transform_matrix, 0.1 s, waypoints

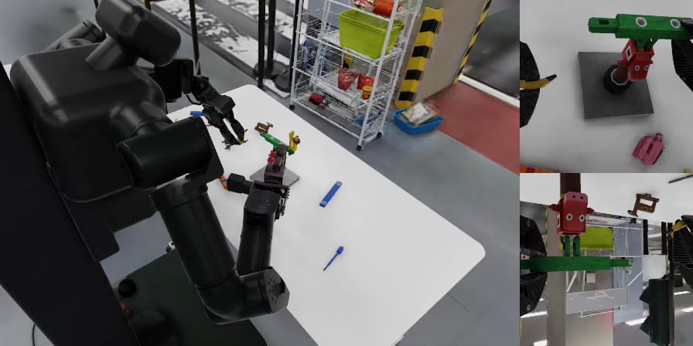R 462 -15 164, 78 62 0, 1 -1 100, 16. L 401 146 121, 38 -30 -87, -92 -9 -38, 7. Camera -163 -689 924, 45 57 -69, 79 -61 1
right matrix: -0.624 0.005 0.781 0.462 0.781 -0.006 0.624 -0.015 0.008 1.000 0.000 0.164; gripper: 0.016
left matrix: -0.038 -0.923 0.384 0.401 -0.950 -0.086 -0.301 0.146 0.311 -0.376 -0.873 0.121; gripper: 0.007

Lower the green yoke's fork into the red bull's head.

right matrix: -0.624 0.007 0.781 0.462 0.781 -0.005 0.624 -0.016 0.008 1.000 -0.003 0.158; gripper: 0.000
left matrix: -0.035 -0.923 0.384 0.402 -0.950 -0.088 -0.299 0.146 0.310 -0.375 -0.874 0.120; gripper: 0.000
